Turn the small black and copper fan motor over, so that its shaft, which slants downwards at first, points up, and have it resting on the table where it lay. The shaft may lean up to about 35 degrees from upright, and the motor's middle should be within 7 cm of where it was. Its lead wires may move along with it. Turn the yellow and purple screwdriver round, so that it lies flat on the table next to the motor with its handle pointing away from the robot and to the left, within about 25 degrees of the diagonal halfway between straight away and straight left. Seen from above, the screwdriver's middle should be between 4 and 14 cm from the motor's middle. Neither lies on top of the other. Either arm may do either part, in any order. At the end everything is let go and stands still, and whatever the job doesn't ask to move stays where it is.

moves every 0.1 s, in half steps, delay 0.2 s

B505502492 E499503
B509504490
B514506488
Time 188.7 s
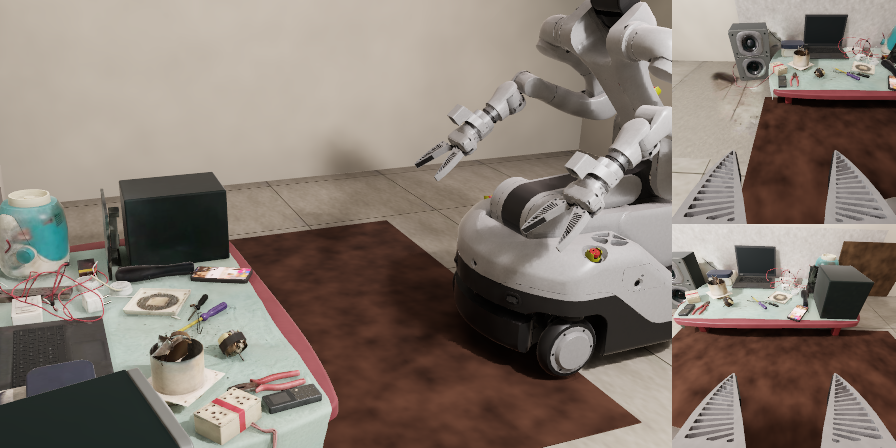C520 R568655789425561475466497594119e712611820 L621658657429564470462501592119e756607709 E500536

B518508487
B519509487
B520510486
B520510486
B520510486
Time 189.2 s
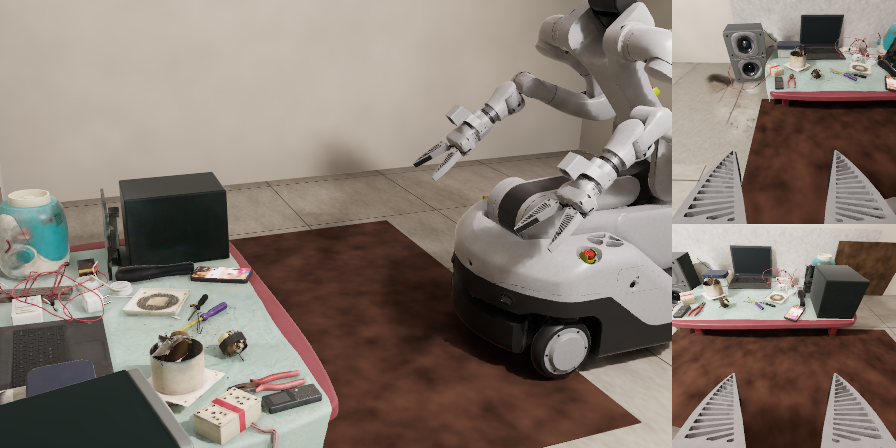C520 R566655789424561477469497595119e711611817 L614658656429564472465501594119e752607705 E500536

B521510486
B521509486
B521509486
B521509486
B520510486
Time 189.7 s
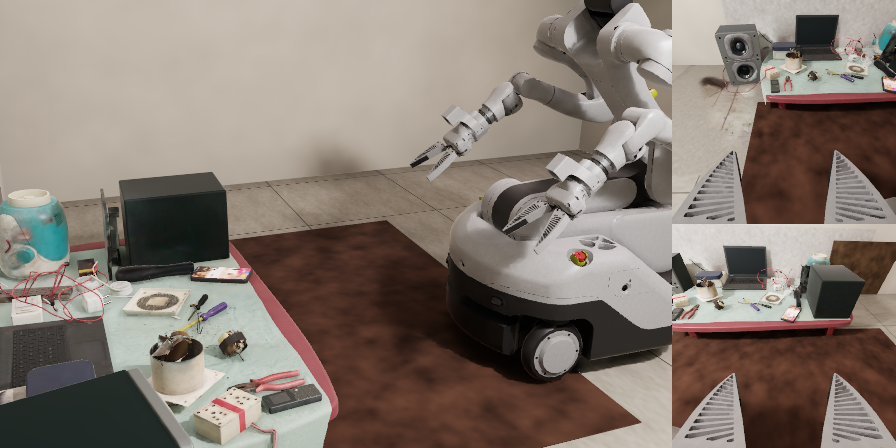C520 R563655789424561480472497596119e708611811 L606658654428564475468501595119e746607698 E500536

B520510486
B520510486
B520510486
B521510486
B521510486
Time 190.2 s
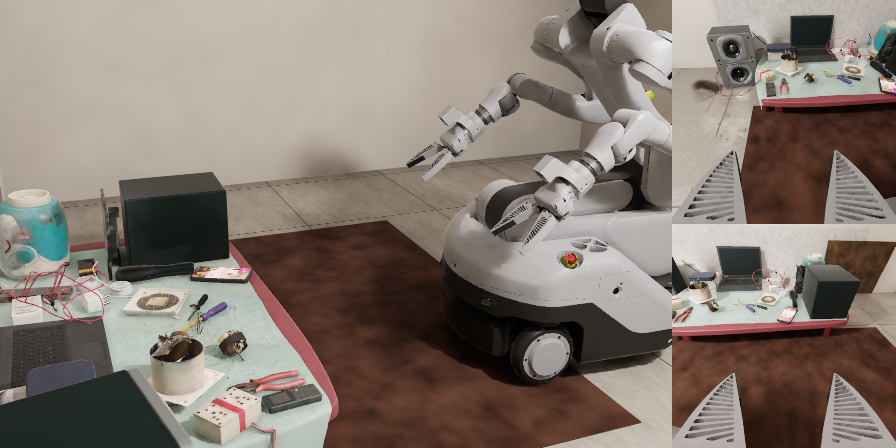C520 R560655788423561483475497597119e706611806 L598658652427564478472501596119e739607691 E500536

B521510486
B521510486
B520510486
B520510486
B520510486
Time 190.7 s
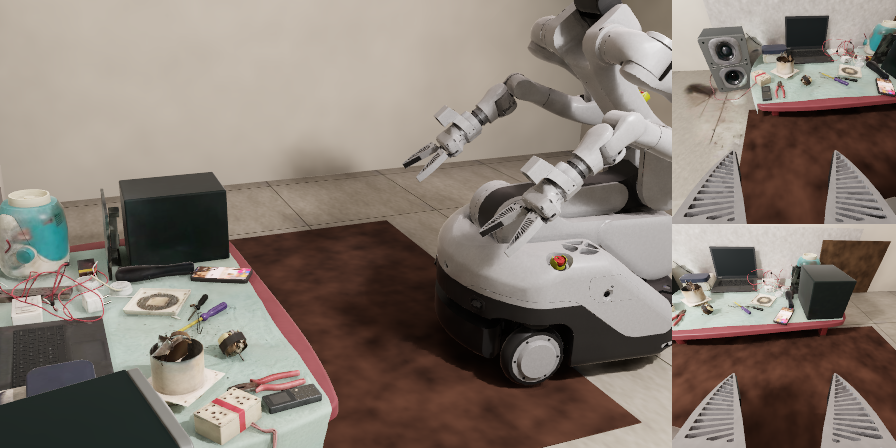C520 R556655788423561485479497598119e703611800 L590658651426564480475501597119e732607684 E500536

B520510486
B520510486
B520510486
B520510486
B520510486
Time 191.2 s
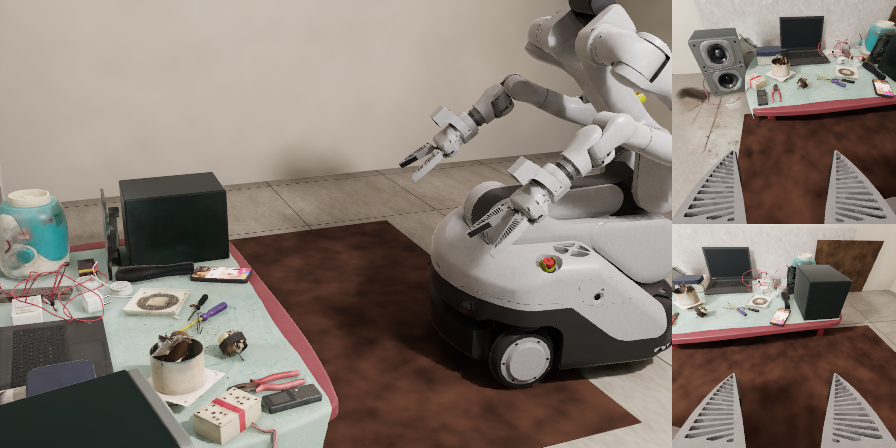C520 R553655788422561488482497598119e700611795 L582658649425564483478501598119e725607678 E500536

B520510486
B521510486
B521510487
B521510486
B520510486
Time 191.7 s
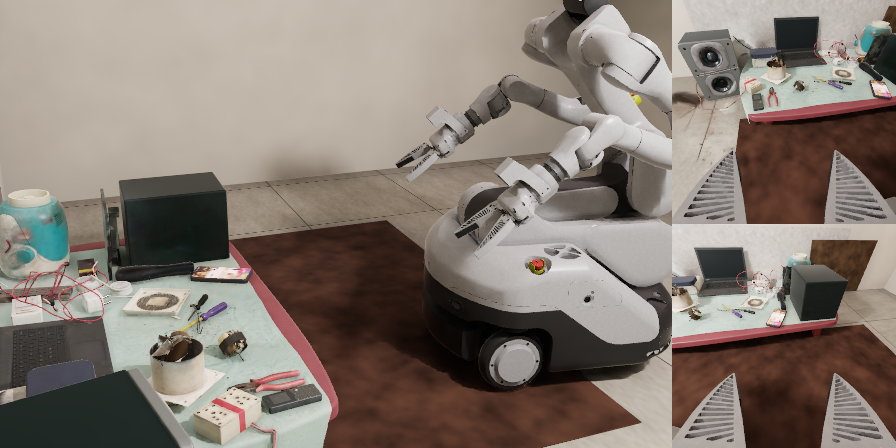C520 R550655788422561491486497599119e697611790 L574658648425564485482501598119e718607672 E500536

B520510486
B520510486
B520510486
B520510486
B520510486
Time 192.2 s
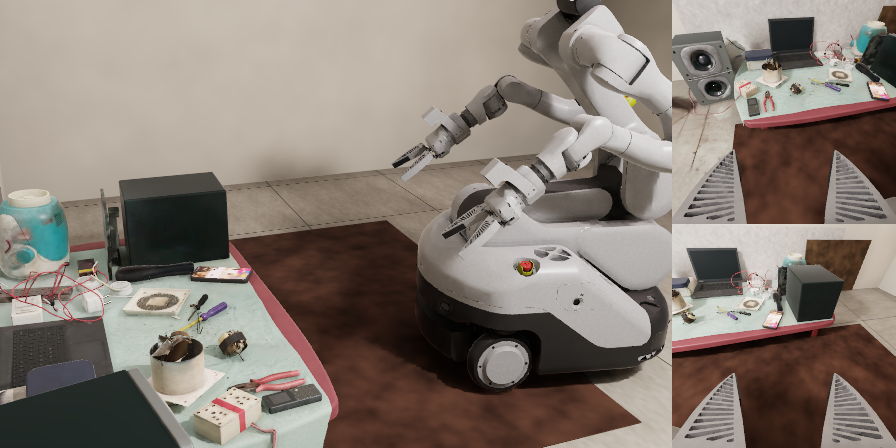C520 R546655788421561493489497599119e693611785 L566658648424564488485501599119e711607666 E500536

B520510486
B520510486
B520510486
B520510486
B520510486
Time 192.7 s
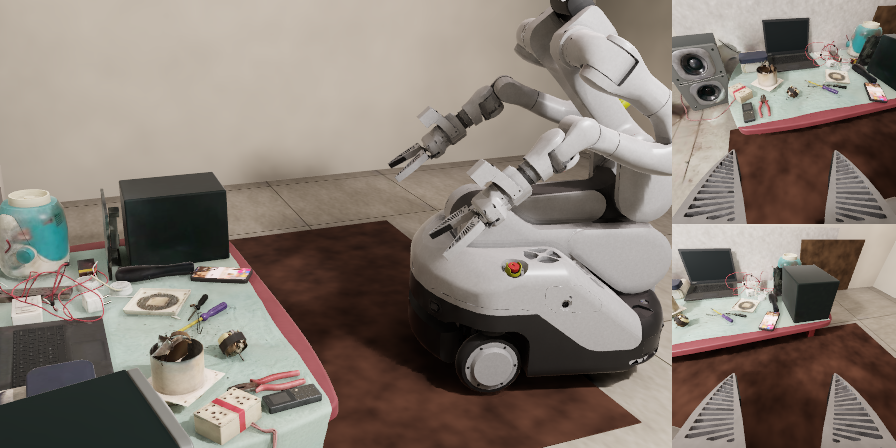C520 R543655788421561496493497600119e690611780 L557658647424564491489501599119e703607661 E500536

B520510486
B520510486
B520510486
B520510486
B520510486
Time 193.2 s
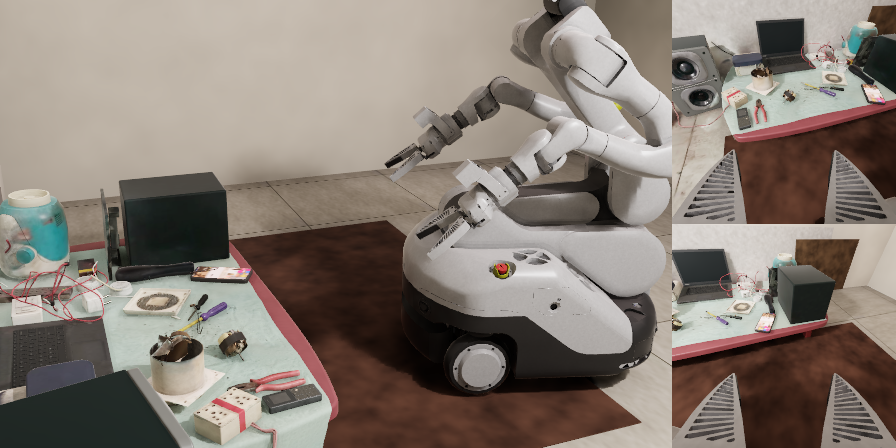C520 R540655789421561499496497600119e686611775 L549658647424564493492501600119e695607656 E500536

B520510486
B520510486
B520510486
B520510486
B520510486
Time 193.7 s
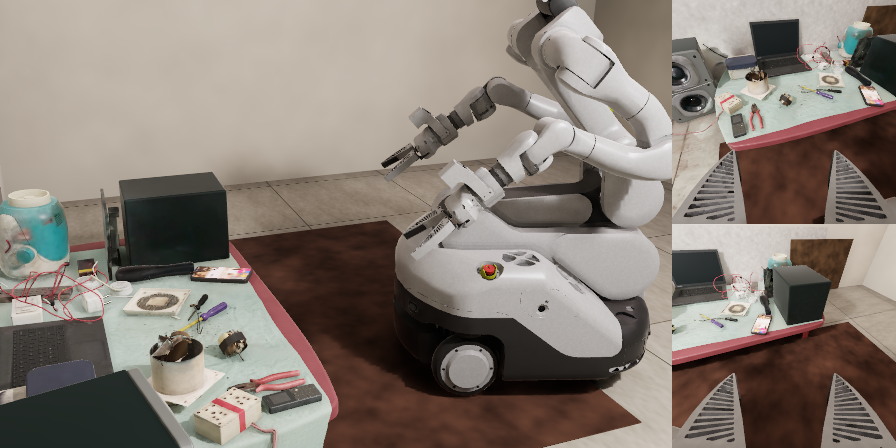C520 R536655789421561502500497600119e682611770 L541658647424564496496501600119e687607651 E500536

B520511486
B520511486
B520511486
B520510486
B520510486
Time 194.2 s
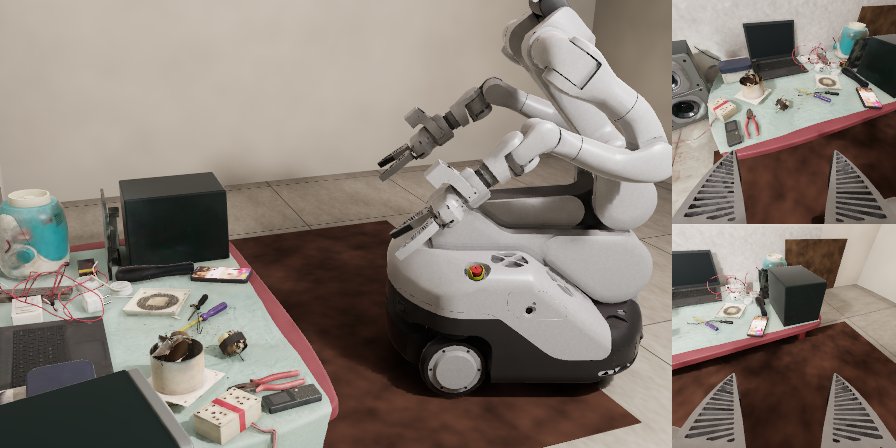C520 R533655790421561505503497600119e678611766 L533658648423564499499501600119e679607646 E500536

B520510486
B520510486
B520510486
B520510486
B520510486
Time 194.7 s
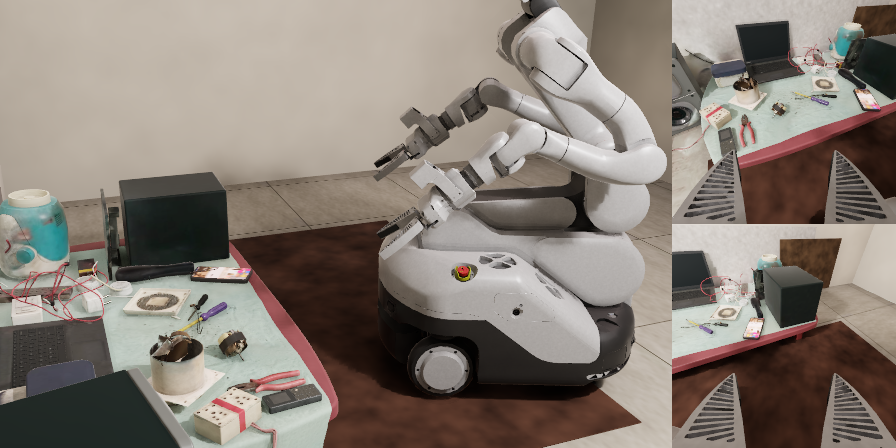C520 R530655790421561507507497600119e674611761 L524658649423564501503501600119e670607642 E500536

B520510486
B520510486
B520510486
B520510486
B520510486
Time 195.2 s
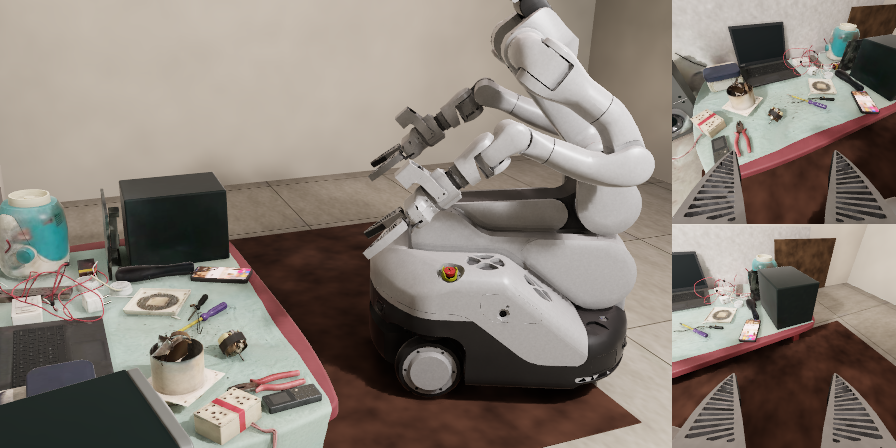C520 R527655791422561510510497599119e670611757 L516658650424564504506501600119e662607638 E500536

B520510486
B520510486
B520510487
B520509486
B520509486
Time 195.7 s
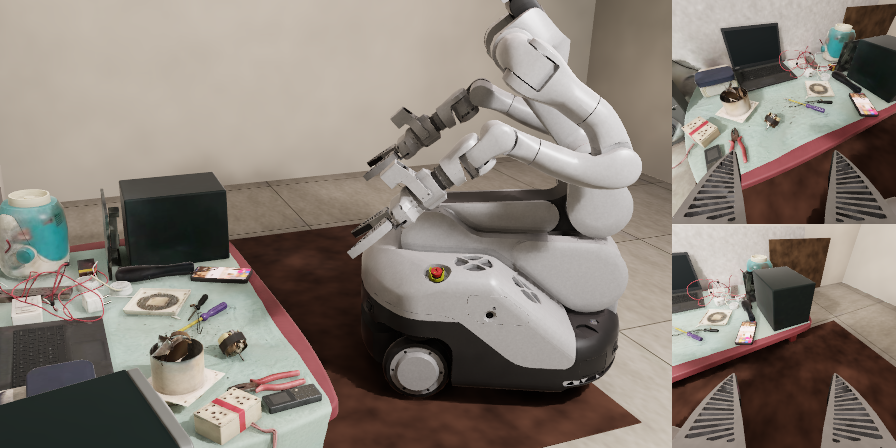C520 R523655792422561513514497599119e665611753 L508658651424564507510501600119e653607634 E500536

B520509486
B521509486
B521508486
B521508486
B521508486
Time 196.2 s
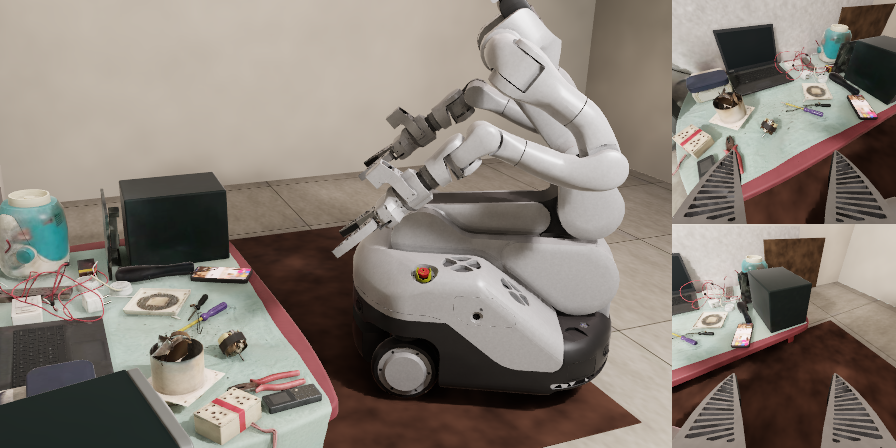C520 R520655792423561515517497598119e661611749 L500658652424564509513501599119e645607630 E500536

B521508486
B521508486
B521508486
B521508486
B521508486
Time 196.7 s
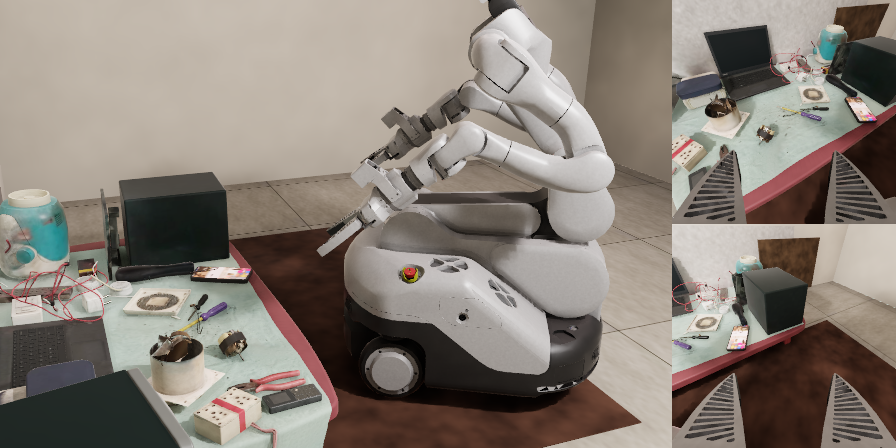C520 R517655793423561518521497598119e656611745 L492658654424564512517501599119e636607627 E500536

B521508486
B521508486
B521509486
B521509486
B521509486
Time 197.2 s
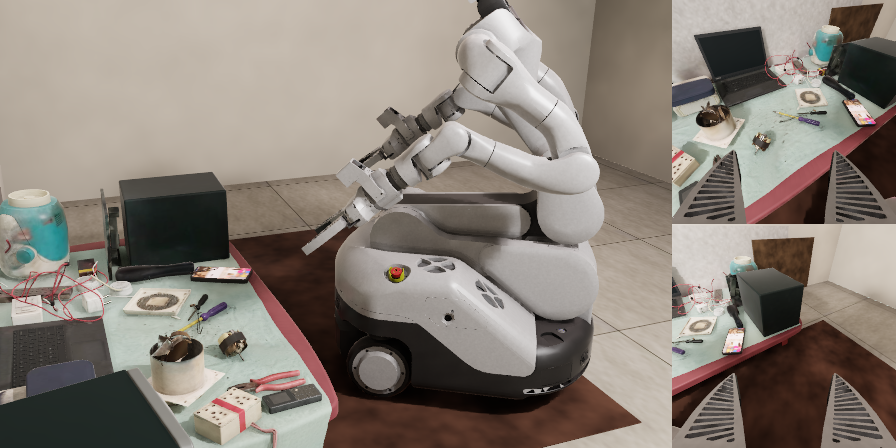C520 R514655795424561521524497597119e651611741 L484658656425564515520501598119e627607624 E500536

B521508486
B521508486
B521508486
B521508486
B521508486
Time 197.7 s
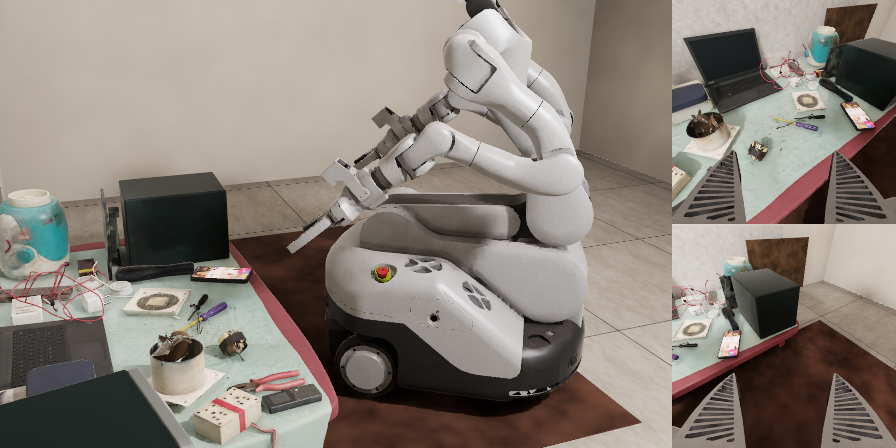C520 R511655796425562524527497596119e646611738 L476658659425564517524501597119e617607621 E500536

B521508486
B521509487
B516507491
B512505495
B508503497
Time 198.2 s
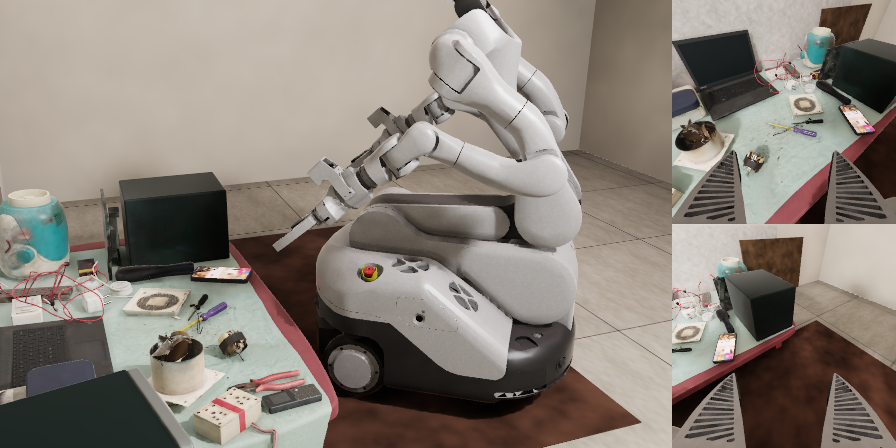C520 R508655797426562526531497595119e642611735 L468658661426564520527501596119e609607619 E500536

hold
hold
hold
hold
hold
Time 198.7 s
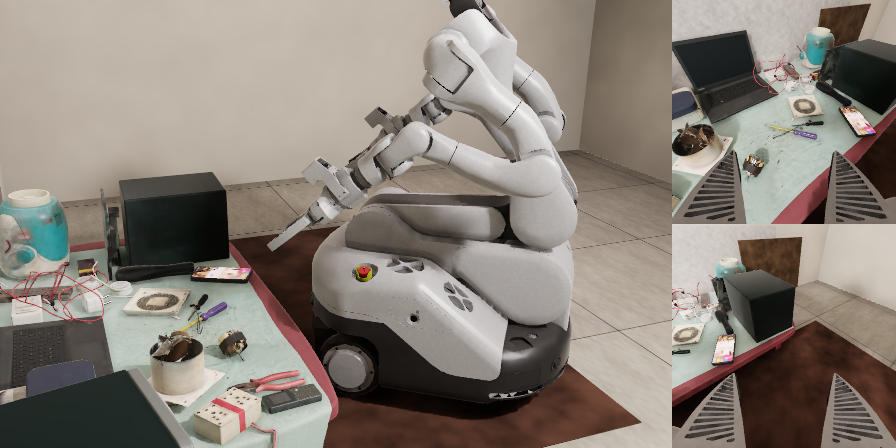C520 R507655797426562526531497595119e640611734 L467658661426564520527501596119e606607618 E500536

L496508495
L493518490500502500500
L490522488500504500500
L489522491502506499500
L489520493
L489520493500504500500
L491520492500506500500
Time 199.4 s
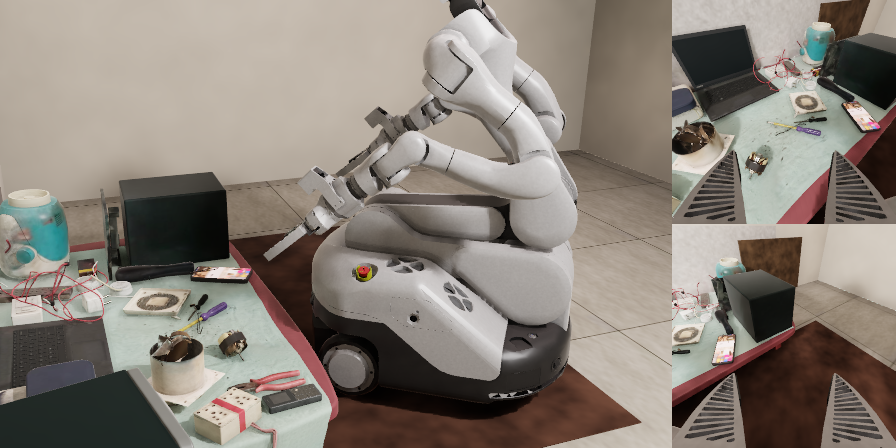C520 R507655797426562526531497595119e640611734 L465664658427565522529501596119e605607616 E500536

L489520491500506500500
L489522491502506499500
L489520493
L489520491501504502500
L489520491501506502500
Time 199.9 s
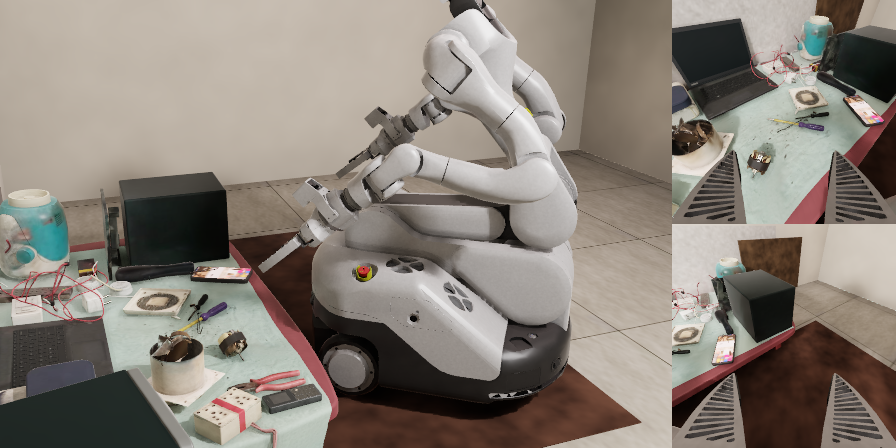C520 R507655797426562526531497595119e640611734 L462670654429566524533501594119e603607613 E500536

L491518492
L492518494502504499492
L491518492502506499492
L489520491500506500500
L489520491500506500500
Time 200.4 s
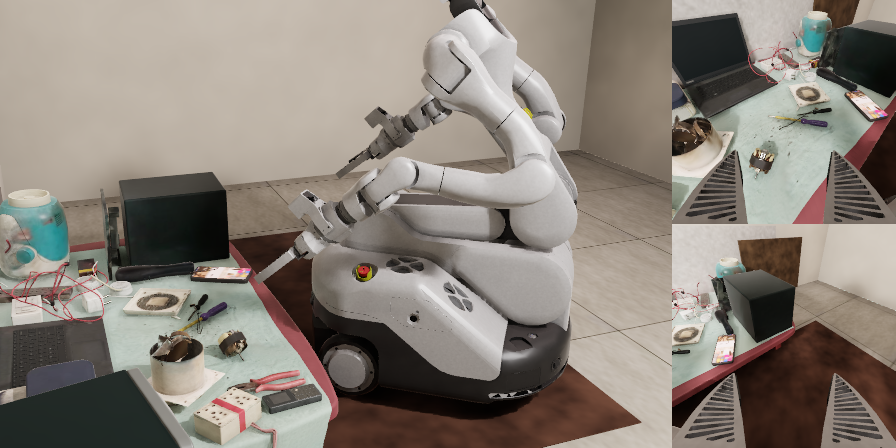C520 R507655797426562526531497595119e640611734 L460676651430566527537501593111e601607610 E500536

L489520491500508500500
L489520491502508499500
L489520491502506499500
L489516493
L489516493501506502493
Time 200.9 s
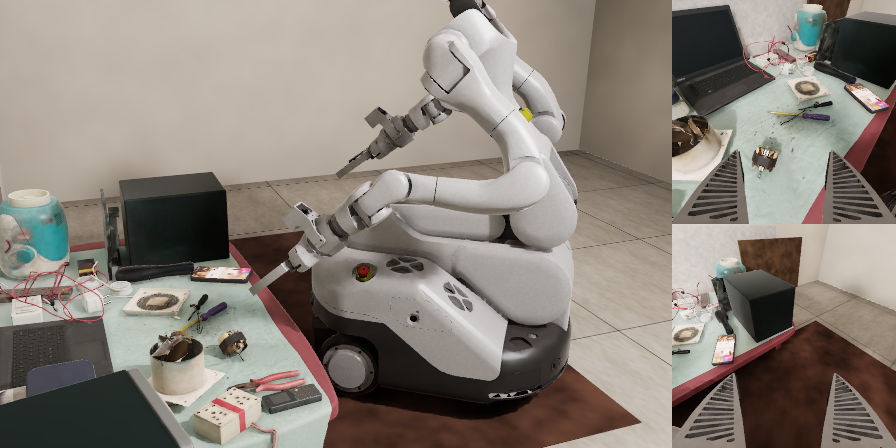C520 R507655797426562526531497595119e640611734 L458682648432567531542501591111e597607607 E500536

L489518491501508502493
L490522488500510500500
L489520491502510499500
L488520489503508501500
L488520489501508502500
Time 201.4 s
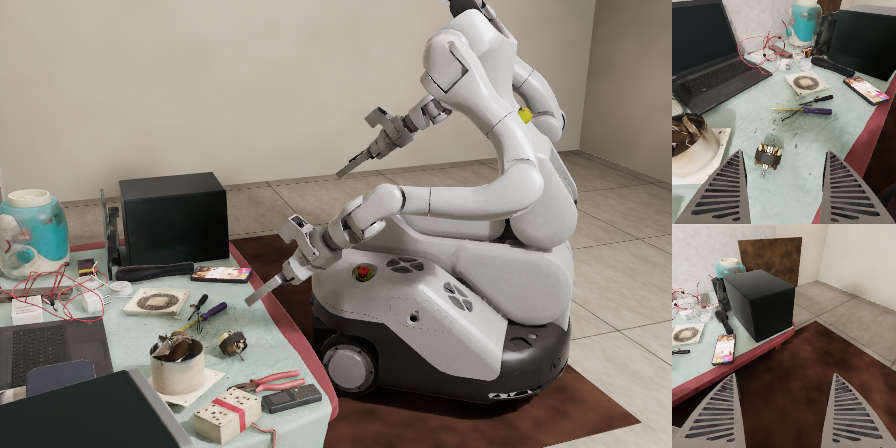C520 R507655797426562526531497595119e640611734 L456688645434567535548501588104e593607603 E500536

L488520489500508500500
L489514491500508500500
L489514491501510502500
L489518491501512502500
L488520487501512502500
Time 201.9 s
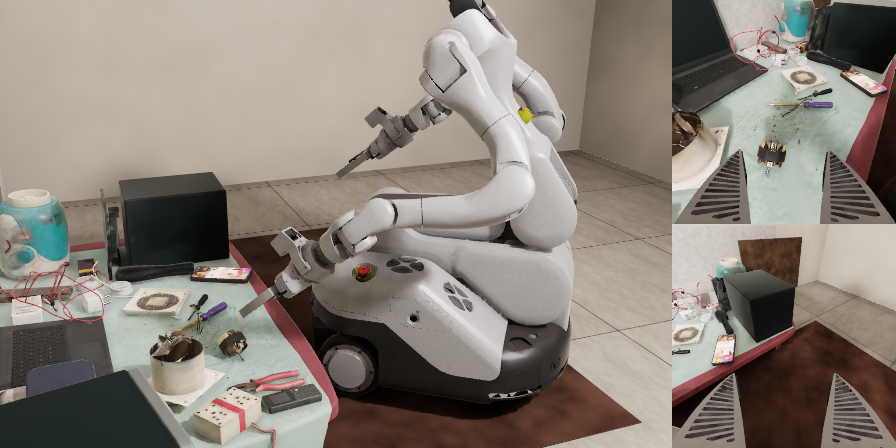C520 R507655797426562526531497595119e640611734 L454694642437567540554500584104e587607600 E500536

L488516487501512502500
L490514488501512502500
L491512490501510502500
L491512492501508502500
L492506496501506502500
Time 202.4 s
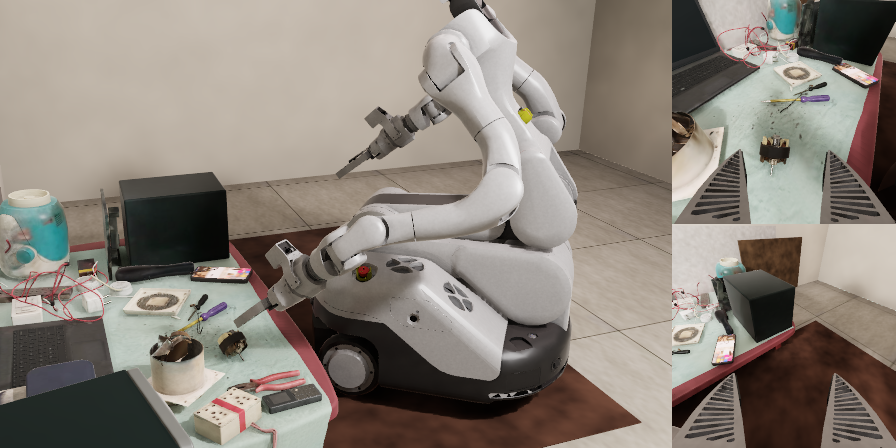C520 R507655797426562526531497595119e640611734 L452699639441566546562500579104e581607596 E500536

L493506498501506502500
L496508499
L495510497500504500500
L497508497500506500500
L497506497
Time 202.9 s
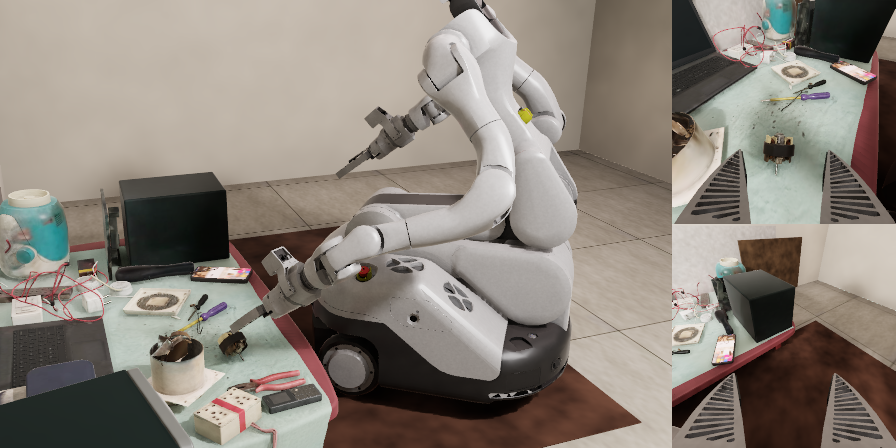C520 R507655797426562526531497595119e640611734 L451701638442566549565500576104e577607595 E500536

L497506497501504502500
L497508499
L497508499501504502500
L497506499
L497506497500506500500
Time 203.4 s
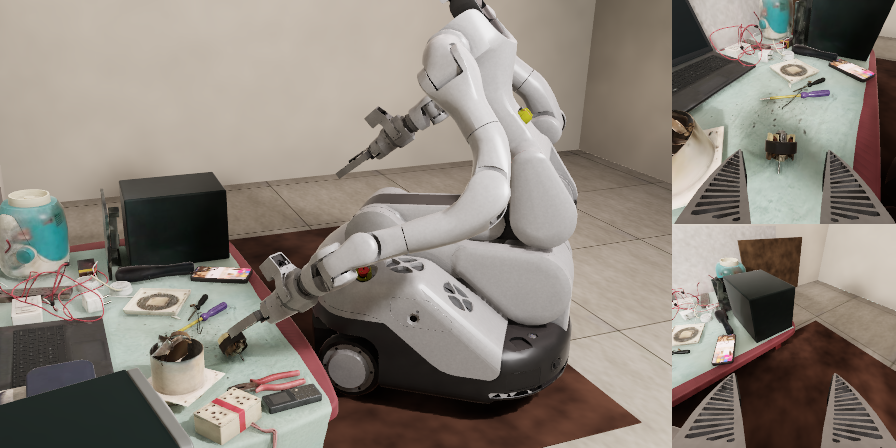C520 R507655797426562526531497595119e640611734 L450703636443565551567500575104e574607595 E500536

L497506499
L496506499
L498506501501504502500
L497506499
L497506497500504500500
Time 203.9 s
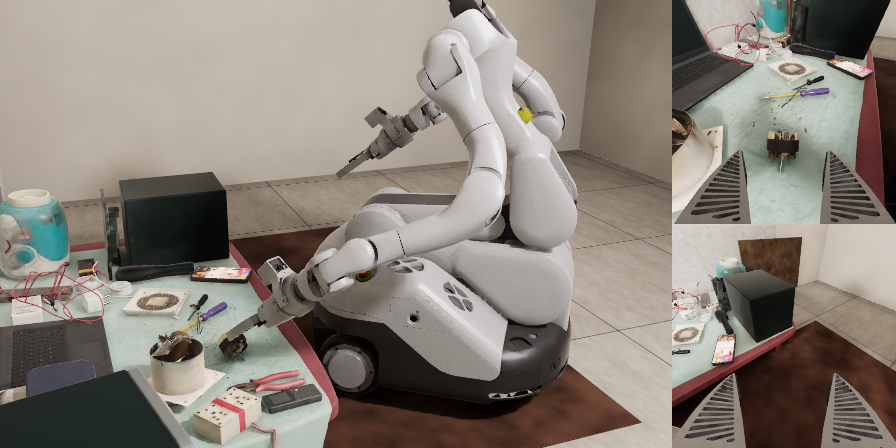C520 R507655797426562526531497595119e640611734 L449705636444564553569500573104e572608594 E500536

L497506499
hold
hold
L503500503
L503500503
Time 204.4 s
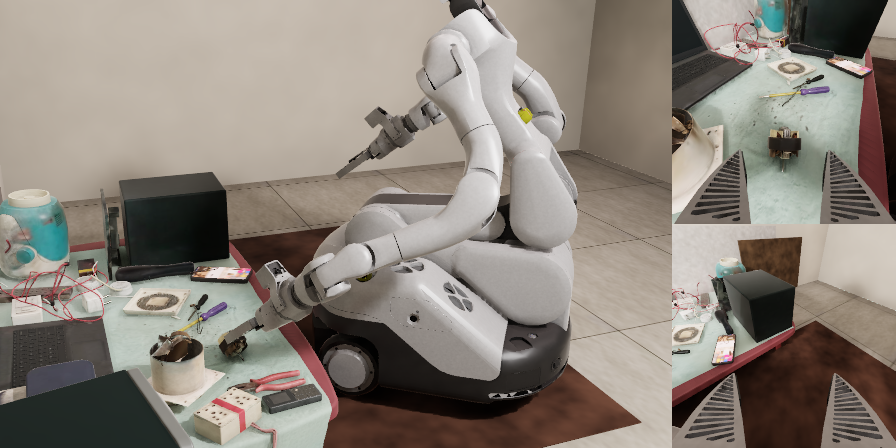C520 R507655797426562526531497595119e640611734 L448706635445564553569500572104e569608594 E500536

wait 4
L495508506500504500488
L489518512500504500488
L482520510499504503495
L480520508
L480520508501504502500
L480518508
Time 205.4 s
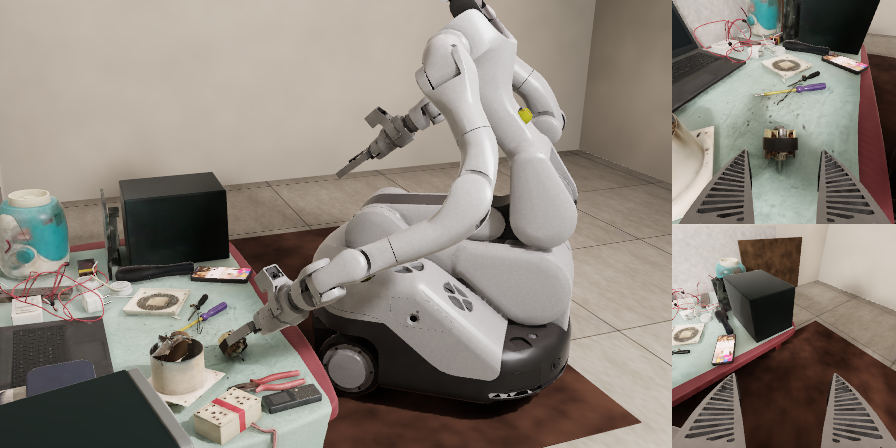C520 R507655797426562526531497595119e640611734 L447711638447564555572500569091e565610595 E500536

L478518509498504501500
L481514508
L481512508501500502494
L483516512501500502494
L479516515
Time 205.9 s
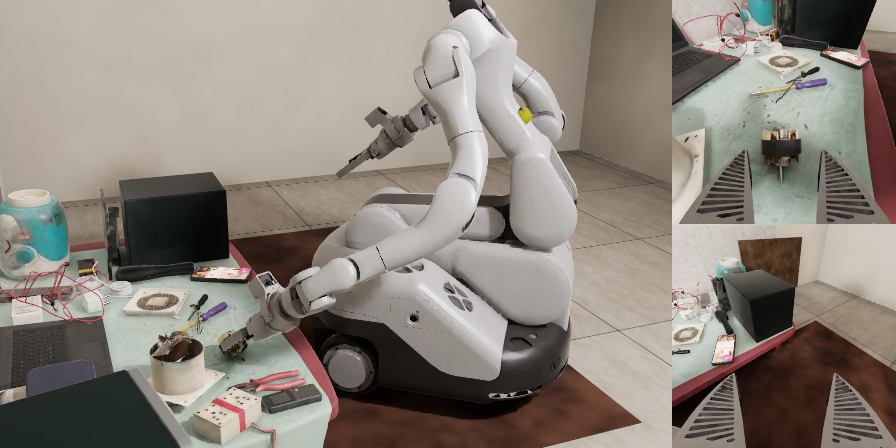C520 R507655797426562526531497595119e640611734 L444715641449565557575501567089e558612597 E500536

L478514515
L478516515
L477518513
L477516513
L481512512
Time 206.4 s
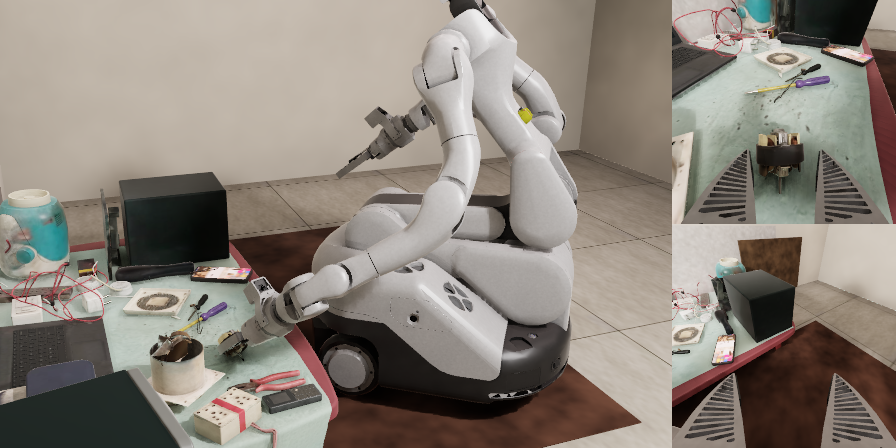C520 R507655797426562526531497595119e640611734 L440721645449565557575501566086e553614600 E500536

L487504506500498500460
L492500500500498500460
L496500499500500500460
L497500499500500500460
L497500499500498500460
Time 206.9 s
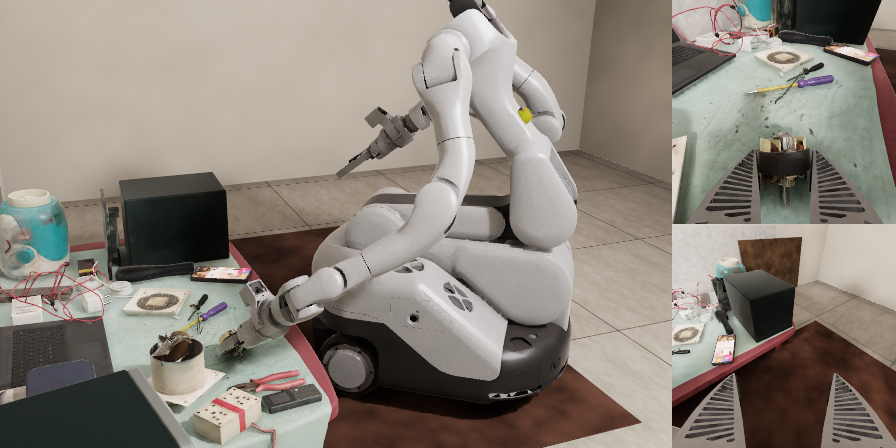C520 R507655797426562526531497595119e640611734 L438722646449564557575501566069e551616602 E500536

L497496499
L499490498
L506476506504486505490
L510466513507474510490
L522470524511468509490
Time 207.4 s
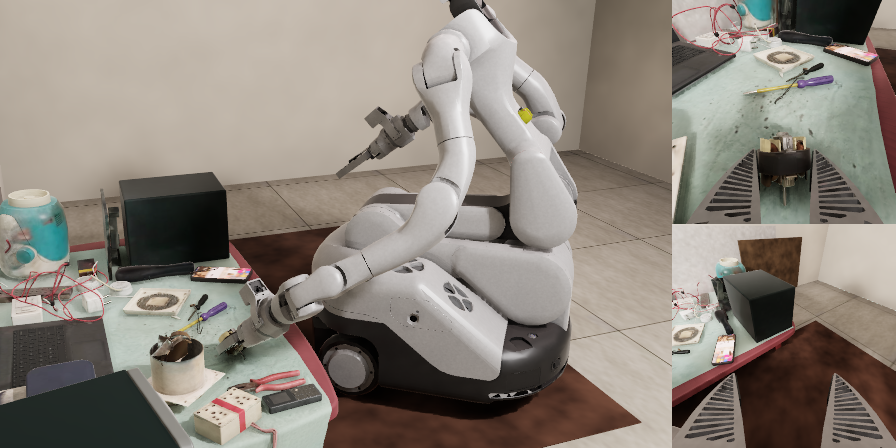C520 R507655797426562526531497595119e640611734 L437720646446564554572503569069e555616603 E500536

L524474522512466511490
L521470521515466514490
L519468519517468516490
L510478512511480509490
L503490503505494503490
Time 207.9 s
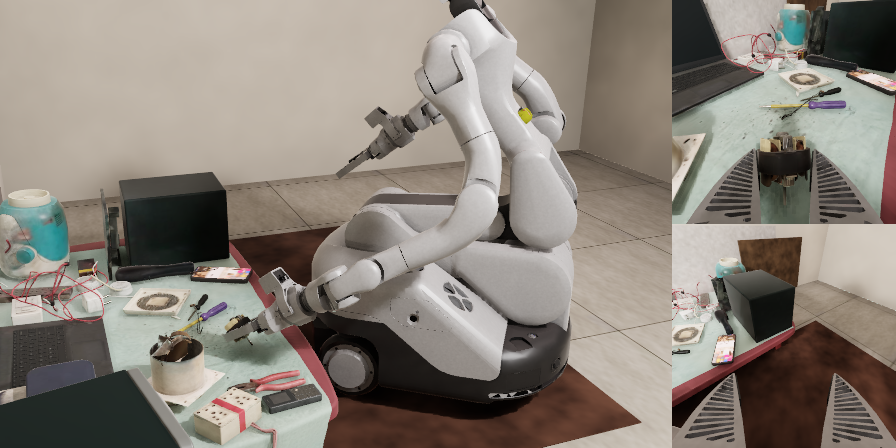C520 R507655797426562526531497595119e640611734 L441713651425552542550502587069e574619609 E500536

L498494501
L497494499
L496492499
L496492499
L496494499
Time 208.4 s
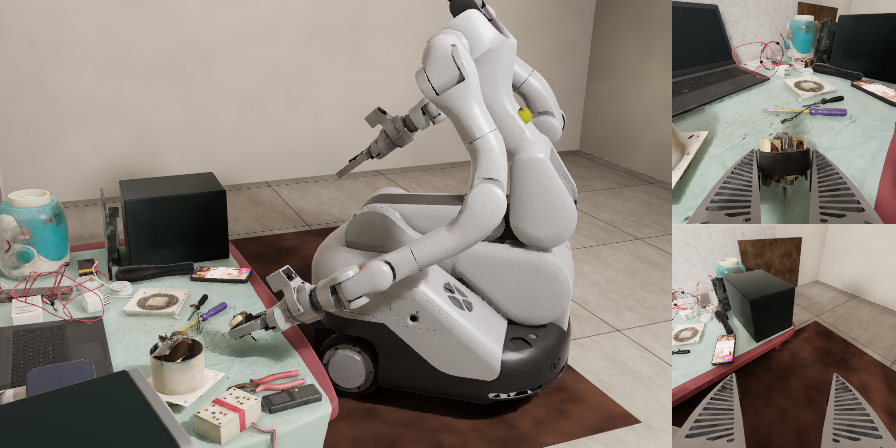C520 R507655797426562526531497595119e640611734 L442712652424551541548501588069e578620612 E500536

L497496499
hold
hold
hold
hold
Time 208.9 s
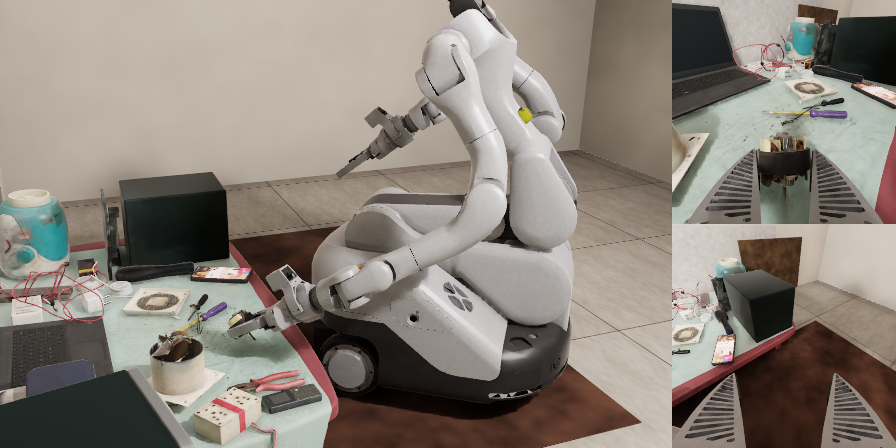C520 R507655797426562526531497595119e640611734 L442712651424550541548501588069e577619610 E500536

L500500500466522519490
L498498501430544539490
L503498501418552545490
L501498497419554544490
L501500497419554542490
L501500496417554543490
L500496500419554544490
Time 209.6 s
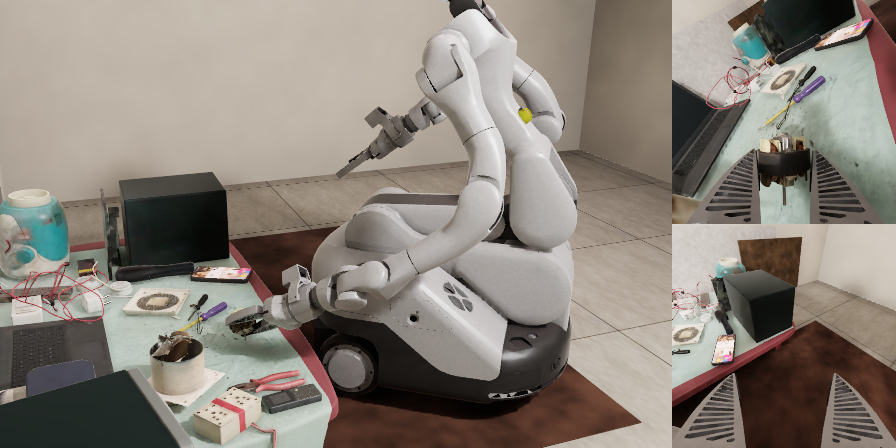C520 R507655797426562526531497595119e639611734 L442712651423550540563569536069e571614602 E500536

L496496495419552544490
L496496493418552545490
L494492494418554546490
L494490494418554546490
L492488494419552548490
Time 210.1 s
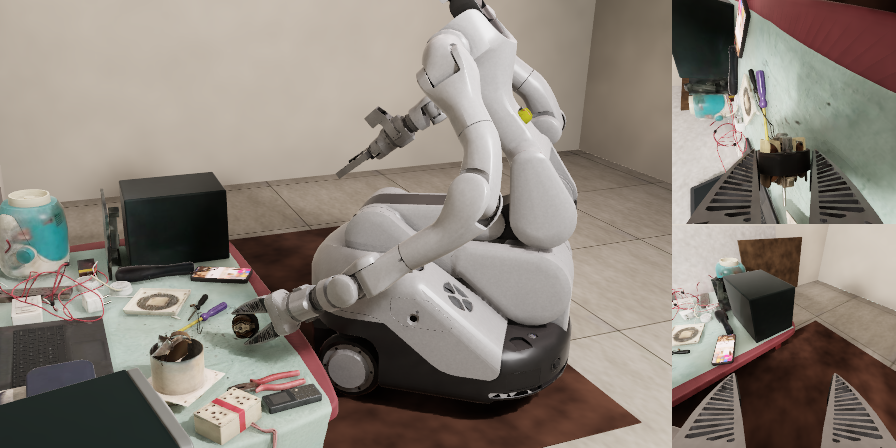C520 R507655797426562526531497595119e640611734 L443713652424550542527582450069e563608594 E500536

L491486497421552548490
L488488495420554546490
L486486494419554548490
L487484498421554548490
L487488500456530528490
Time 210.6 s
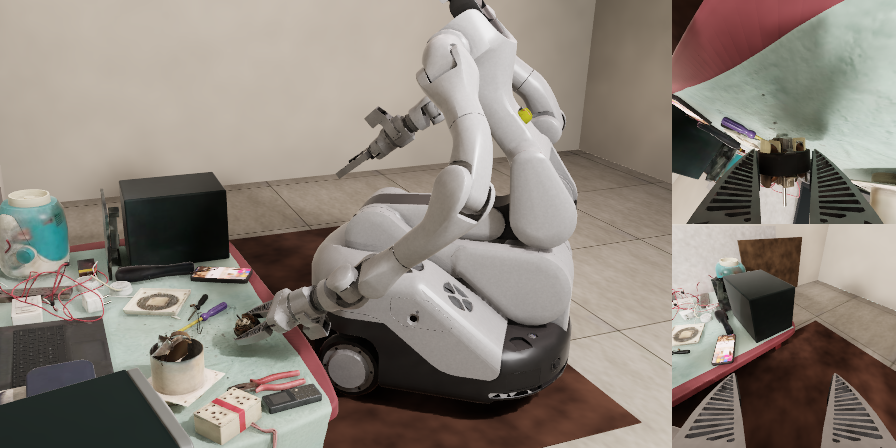C520 R507655797426562526531497595119e640611734 L444713652425551541466523409069e554603590 E500536

L487490500489508512490
L495498504
L498502507
L497500509
L497500511
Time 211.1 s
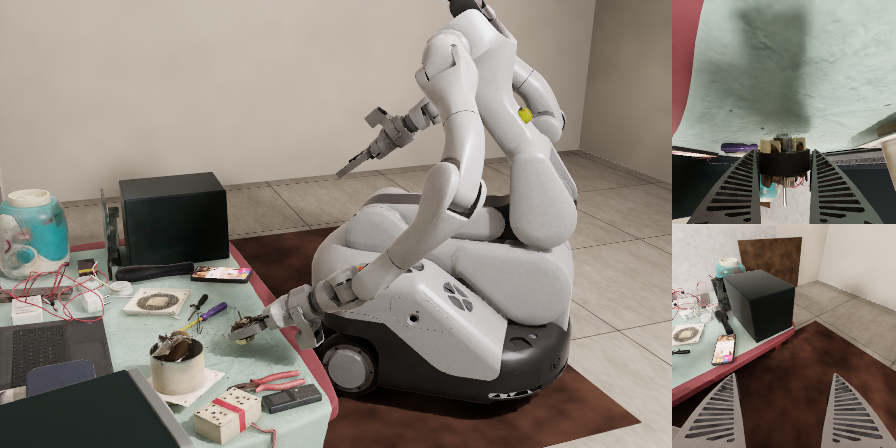C520 R507655797426562526531497595119e640611734 L442714650424551540453500412069e549602589 E500536

L499500511
L499500509
L499500509
L499502509
L499502511
